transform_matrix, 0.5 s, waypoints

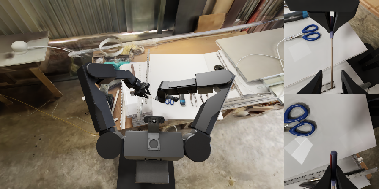R 342 -75 335, 0 -1 -100, -92 38 0, 7. L 378 15 340, -28 -72 -63, -93 37 -1, 28. Camera -165 50 1281, 51 1 -86, 2 -100 0
right matrix: -0.384 -0.923 0.002 0.342 -0.923 0.384 -0.006 -0.075 0.005 -0.004 -1.000 0.335; gripper: 0.007
left matrix: -0.242 -0.928 -0.285 0.378 -0.587 0.374 -0.718 0.015 0.773 -0.007 -0.635 0.340; gripper: 0.028

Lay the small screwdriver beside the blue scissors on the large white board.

right gripper: 0.000
left matrix: -0.246 -0.925 -0.290 0.382 -0.587 0.380 -0.715 0.029 0.771 -0.005 -0.636 0.349; gripper: 0.049
